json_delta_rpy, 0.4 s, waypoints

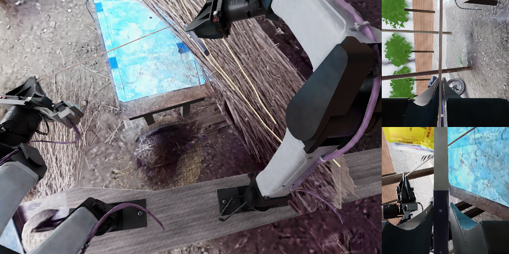R 445 -69 168, 34 80 -50, -3 -52 -85, 21. L 347 335 126, 96 -25 -15, -18 -11 -98, 3. Camera 63 6 532, 30 -10 -95, -12 -99 6

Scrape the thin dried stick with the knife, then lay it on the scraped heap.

{"right": {"position": {"x": 16.0, "y": -8.9, "z": 14.2}, "rotation": {"roll": -0.9, "pitch": -2.7, "yaw": -0.5}, "grip": 0.00}, "left": {"position": {"x": 0.0, "y": 0.1, "z": -1.1}, "rotation": {"roll": 1.2, "pitch": 0.0, "yaw": -0.2}, "grip": 0.00}}
